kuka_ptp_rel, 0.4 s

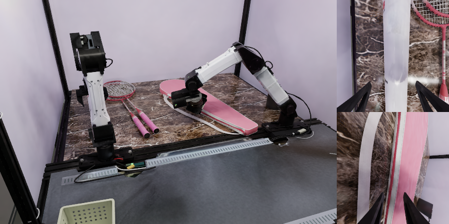R joints 77 133 99 -70 48 37, 228 -61 49, 65 -37 -66, 40 -57 71, 37. L joints 5 92 61 -41 0 0, 344 430 85, 30 3 -95, 9 -100 0, 90. Camera -764 375 618, 84 -24 -49, -28 -96 0

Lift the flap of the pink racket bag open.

R: PTP_REL {A1 -1.00, A2 -0.88, A3 -3.50, A4 3.78, A5 0.21, A6 -1.64}
R: GRIP(36.5)
L: PTP_REL {A1 -3.63, A2 -5.57, A3 -1.77, A4 -3.13, A5 -0.18, A6 10.88}
L: GRIP(86.2)
